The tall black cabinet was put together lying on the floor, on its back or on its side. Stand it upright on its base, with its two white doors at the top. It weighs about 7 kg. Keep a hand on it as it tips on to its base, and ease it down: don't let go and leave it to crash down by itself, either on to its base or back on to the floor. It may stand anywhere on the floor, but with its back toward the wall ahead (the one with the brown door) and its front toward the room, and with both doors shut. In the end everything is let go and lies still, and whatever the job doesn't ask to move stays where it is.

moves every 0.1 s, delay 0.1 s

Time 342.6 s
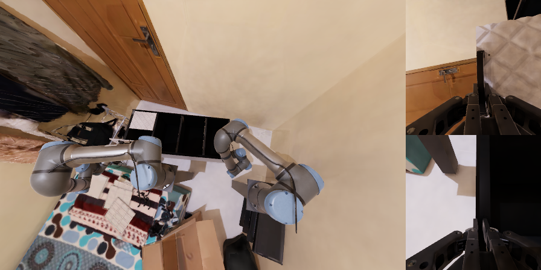C570 R518813288449586495505509599011 L296727315556499583486598511013

L503494503
L502495503500501501490
L502495503
L503494504
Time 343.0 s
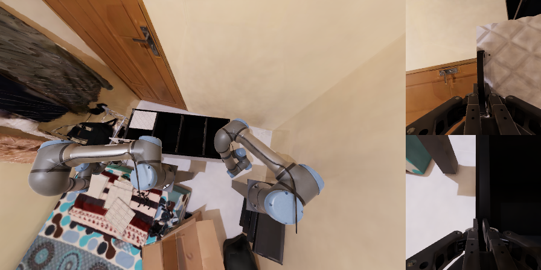C570 R518813288449586495506510599011 L296725317557499582485598511013

L503494503
R500499500 L503495503
L502496502
L502496502
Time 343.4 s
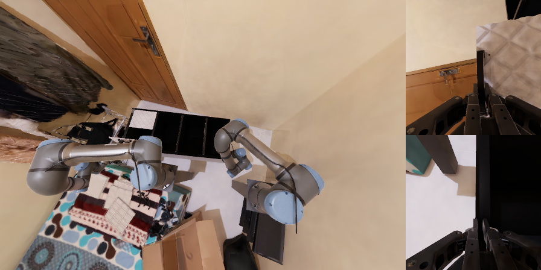C570 R518813288449586495506510599011 L297724317557499582485598511013

L502496502
L503496502
L502496502
L502496502500501500490
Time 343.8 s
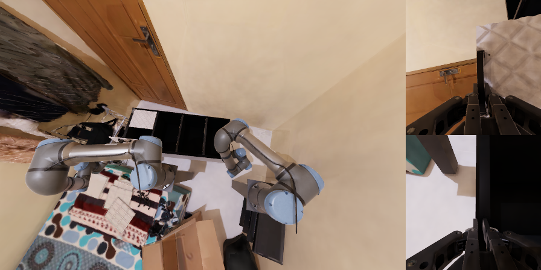C570 R518813288449586495506510599011 L297723318557499582485598511013

L502496503
L502496502
R500500500499500500500 L502496502
L502496502
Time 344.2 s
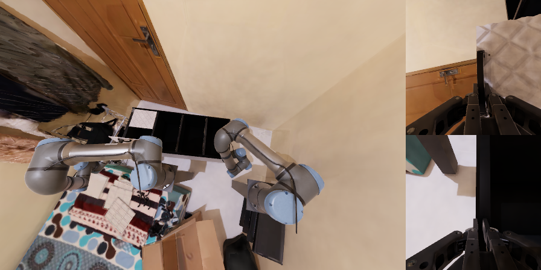C570 R518813288449586495506510599011 L297723318557500582484598511013

L503496502500501500490
L503496502
L502496501
L502497501
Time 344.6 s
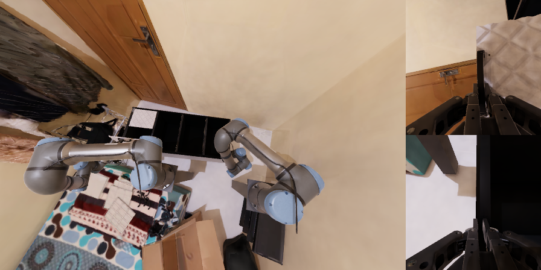C570 R518813288449586494506510599011 L298722319557500582484598511013

L502496502
L502496502
L502497501
L502498500
L501498500
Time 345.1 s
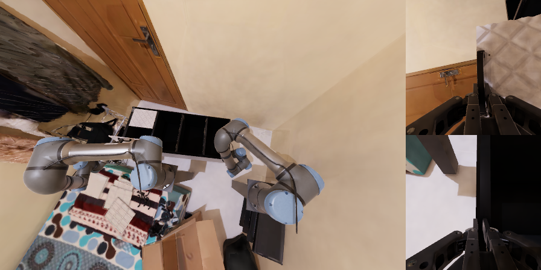C570 R518813288449586494506510599011 L298722319558500582484598511013

L501498500
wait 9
L501498501
L502497501
L502496502501501501490
L503495504
R499500501499501500500 L504493505
L505490506
R499499501 L506488508500501500490
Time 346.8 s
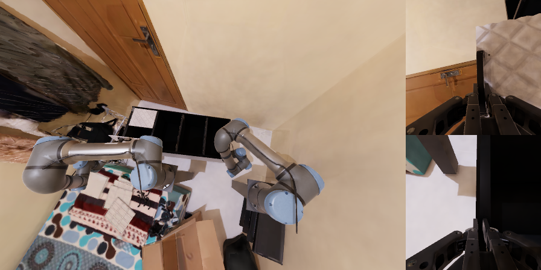C570 R518813288450586494507511599011 L299720320558500581483598512013

R499499502499501500500 L507487510500501501490
L505491507
L506491507500501501490
R499499501 L506490508500502501490
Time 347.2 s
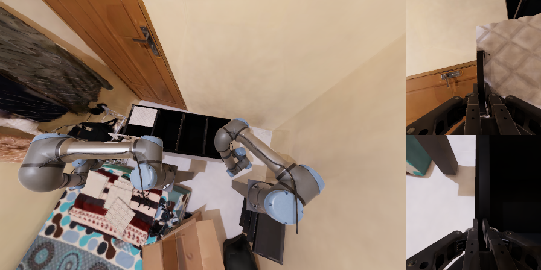C570 R518813289450586493508512599011 L300717323559501581482598512013

R499499501499501501500 L507488509
R500499502 L507488509501502501490
R500499502 L508487509
R500499502499501499500 L509486510501501501490
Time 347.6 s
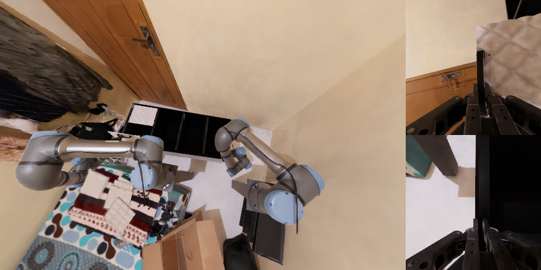C570 R518812289449586493508513599011 L303713326560501580480597513013

L507488508
R500500501498501500500 L507489508500502501490
R500500501 L507488509
L509486510500502502490
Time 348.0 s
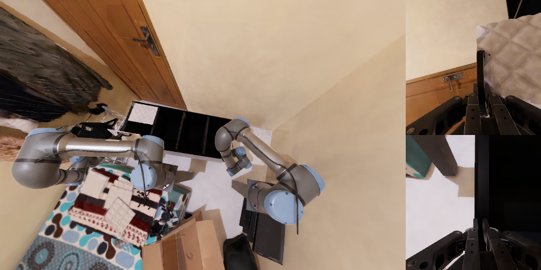C570 R517812289449585492509515598011 L305709329561502579479597514013

R500499501500501499500 L507489507
L507490507
R499500501499501500500 L507489508501502501490
L509487510
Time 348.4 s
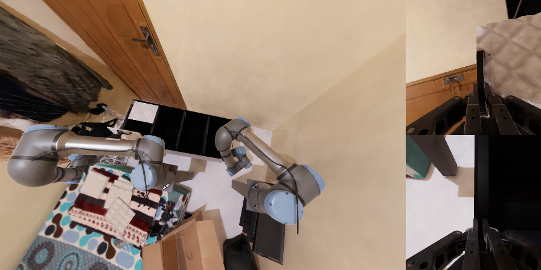C570 R517812290449586493510515598011 L307706331562503579478596514013

L508489508
R500499500499501500500 L508489507500501500490
L509488508500502501490
L510487510
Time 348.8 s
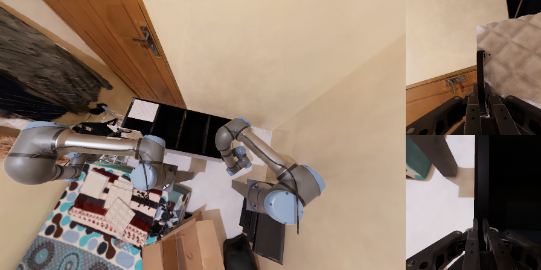C570 R517812290449586492511516598011 L309702334563503578477596515013

L508490508
R500500500499501500500 L508490507500501501490
L508489508
R499500501498501500500 L510487509501502502490
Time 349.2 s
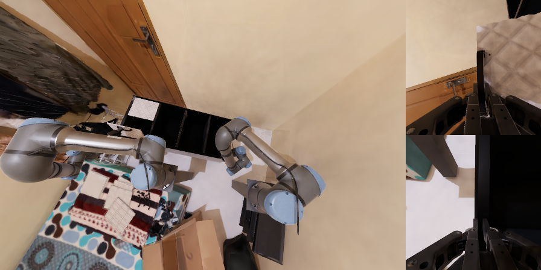C570 R517812290449585491512517598011 L312698337564504577475596516013

L508490508
L509489507
L509488508500502500490
R499500500499501500500 L510487509500502501490
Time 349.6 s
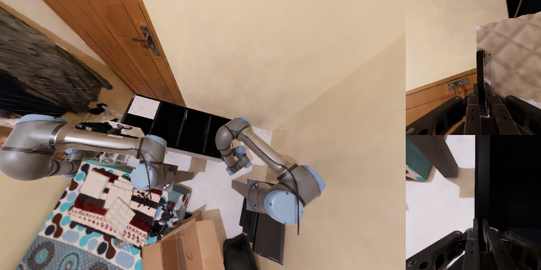C570 R517812290449585490512518598011 L314695339565504576474595517013

L508489507
L509489506500501501490
L509489506500501501490
L511487508500502501490
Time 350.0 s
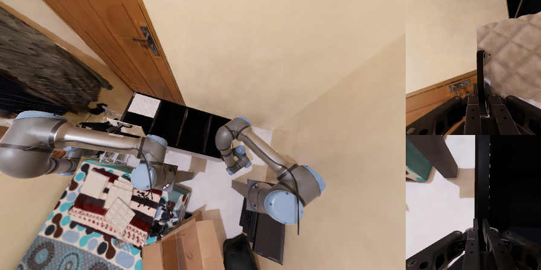C570 R517812290449585490513519597011 L316692342566505575473595517013

R500500500499500500500 L509490506
L510489506501502501490
R500500500498501500500 L511488505
L512486506501501502490
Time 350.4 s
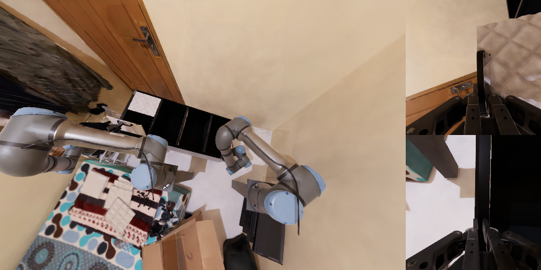C570 R517812290449585490513519597011 L319688344567506574471594518013

L510489504
L510490504500501501490
L510489505500502501490
R500500500 L512487506
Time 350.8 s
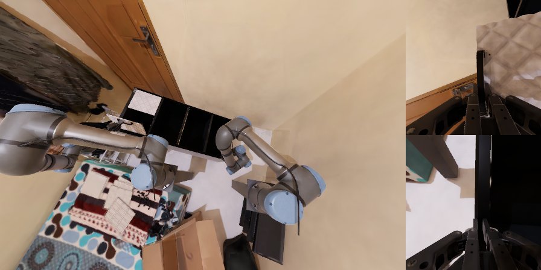C570 R517812290449585489513520597011 L322685345567507574470593519013

L510489504
R501501499499501500500 L510490504500501501490
L511489505
R501501499498500500500 L513487506500502502490
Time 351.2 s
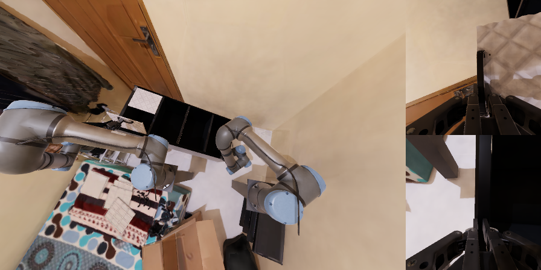C570 R517812290448585489514521597011 L326680347568508573468593520013

L511490504
L510490504501501501490
L511489504501501501490
R500500500499501500500 L513487505
